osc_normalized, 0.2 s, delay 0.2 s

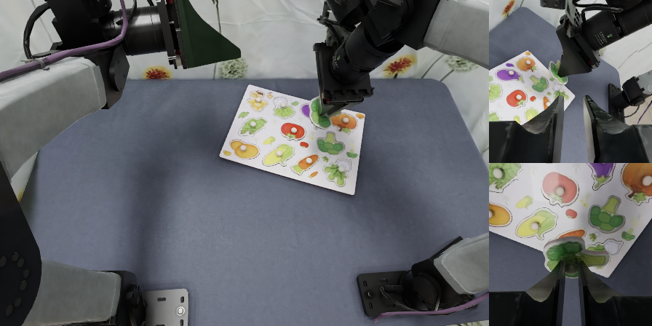R 308 -112 151, 39 6 -92, 4 -100 -4, 13. L 328 60 270, 17 -99 -1, -83 -15 54, 19. Camera -25 77 565, 48 -7 -88, -8 -100 4

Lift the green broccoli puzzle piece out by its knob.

[0.001, 0.038, 0.074, 0.124, -0.055, -0.184, 1.00, 0.000, 0.000, 0.000, 0.000, 0.000, 0.000, 0.55]
